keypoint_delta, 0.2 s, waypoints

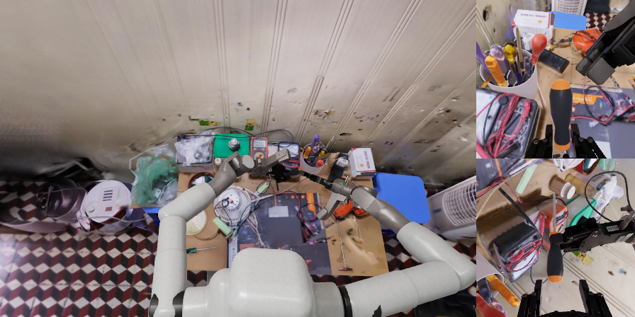R 277 1101 446, -64 52 57, -66 -75 -5, 49. L 211 1161 470, 79 61 7, 13 -6 -99, 24. Camera 1361, -1 90 43, 100 1 0

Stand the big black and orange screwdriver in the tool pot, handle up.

R501502501503504500497497500 L501499499498502524504499477
